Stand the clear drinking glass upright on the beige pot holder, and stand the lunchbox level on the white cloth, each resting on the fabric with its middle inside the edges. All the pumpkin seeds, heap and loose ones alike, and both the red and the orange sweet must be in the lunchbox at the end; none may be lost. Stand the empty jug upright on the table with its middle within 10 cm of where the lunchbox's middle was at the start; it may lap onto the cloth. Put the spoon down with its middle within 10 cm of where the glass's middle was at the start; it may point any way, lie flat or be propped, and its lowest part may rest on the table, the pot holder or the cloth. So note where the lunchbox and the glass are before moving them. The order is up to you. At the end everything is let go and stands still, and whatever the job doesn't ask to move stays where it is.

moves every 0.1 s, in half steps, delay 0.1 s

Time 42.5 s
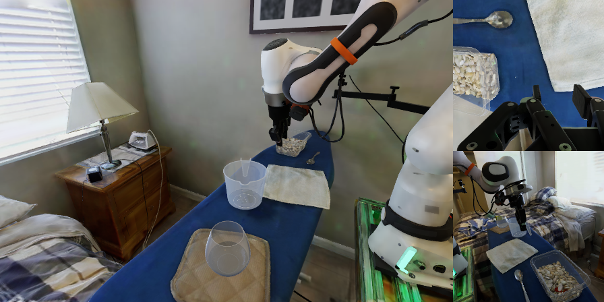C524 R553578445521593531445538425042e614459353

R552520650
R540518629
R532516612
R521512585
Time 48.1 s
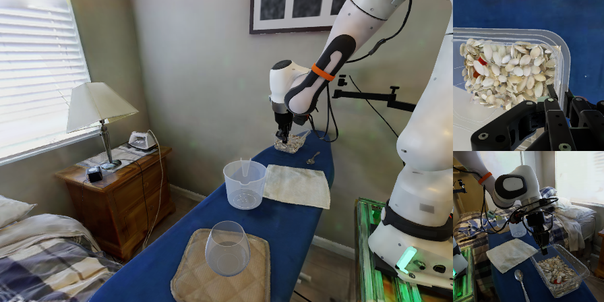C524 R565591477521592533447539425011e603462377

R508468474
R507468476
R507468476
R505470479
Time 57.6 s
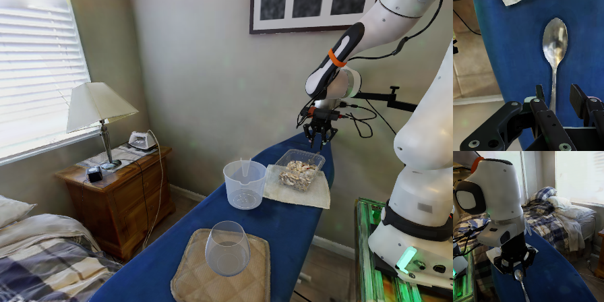C524 R597596470500600500420500560035e612461375

R499502504
hold
hold
hold
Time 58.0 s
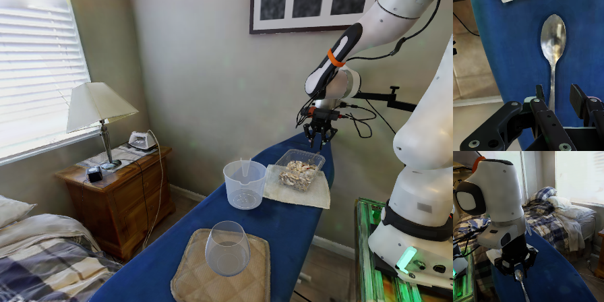C524 R597597471500600500420500560035e611461376

hold
hold
hold
hold
R501506498
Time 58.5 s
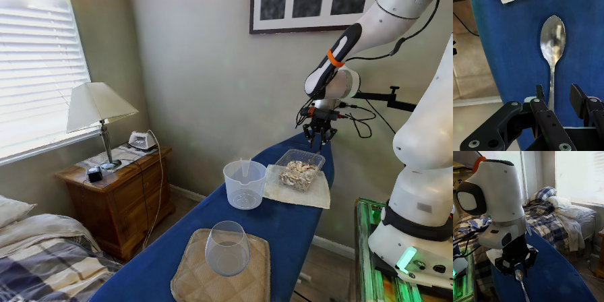C524 R597597470500600500420500560035e611461376

R500514500
R501536503500496500500
R502556504
R501564506
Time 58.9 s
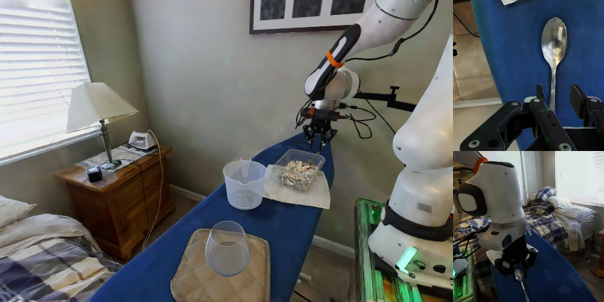C524 R597599470499600498419500559035e610462378

R502566508
R500554507
R500538507
R500524507506498499500
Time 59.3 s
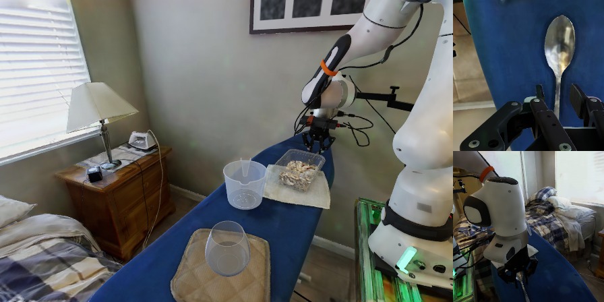C524 R597607470500600497419501558035e607463383

R502514508506498499500
R500508507507498500464
R501504506504500501464
R501504506504500501468
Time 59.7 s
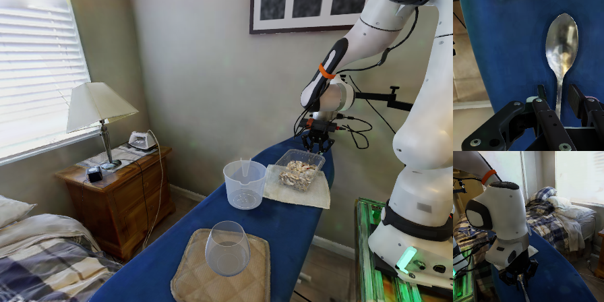C524 R597609470500600498418501558021e606464385

R501504506504500501478
R501504506504500501488
R501504503504500501494
R502504501503500499494
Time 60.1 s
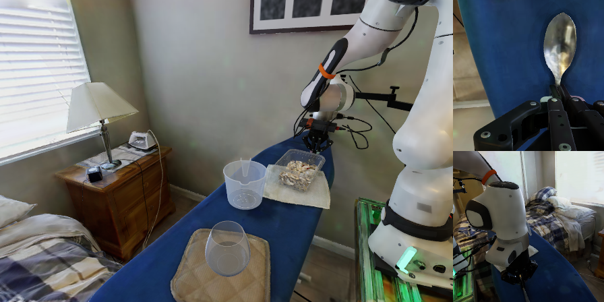C524 R597609471499600499418500558005e606464385

R502504497503500499494
R502504497
R501504496
R502504494
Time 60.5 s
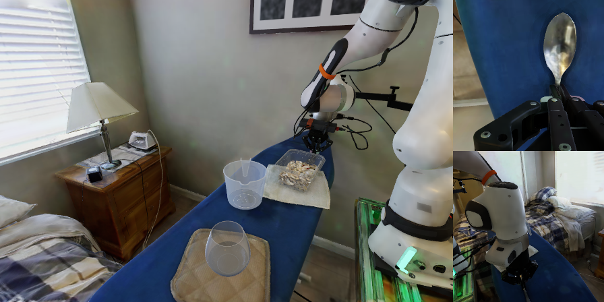C524 R597609471499600500418499558005e606464385

R502504494
R502496494
R500488493
R498462489
R493438485
R489418480
R488404472
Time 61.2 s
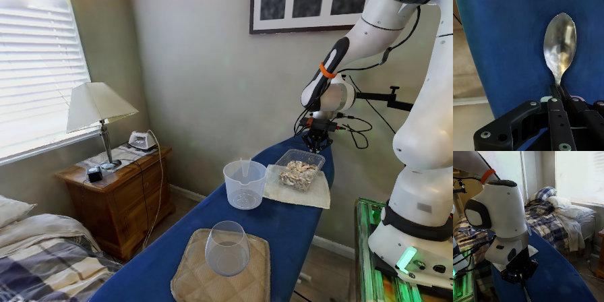C524 R596605472499600501418499557005e608463382

R487414469
R489430470
R495454472
R499472477
